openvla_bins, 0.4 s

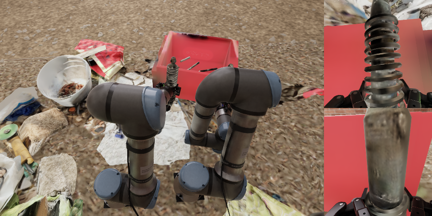R 335 -68 1047, 13 -59 80, 99 12 -8, 65. L 59 -140 1053, 32 -48 82, -94 -27 21, 64. Camera 982, -2 -56 -83

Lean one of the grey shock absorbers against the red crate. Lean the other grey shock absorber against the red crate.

128 128 128 129 128 128 255 128 128 128 127 128 128 255
